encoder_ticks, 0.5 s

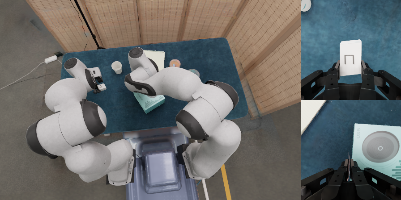R joints 41 16 -7 -120 1 137 47, 482 81 162, 3 -1 -100, -84 -54 -1, 3. L joints 26 3 -9 -142 -8 144 50, 459 375 143, 2 -9 -100, -95 -31 1, 34. Camera -2 40 1146, 33 -1 -94, -6 -100 -1
2517,2234,1973,685,2056,3602,2578,3,2339,2086,1943,438,1954,3691,2619,34

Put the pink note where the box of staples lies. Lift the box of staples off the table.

2541,2523,1988,965,2105,3601,2772,0,2340,2070,1946,428,1960,3686,2627,0
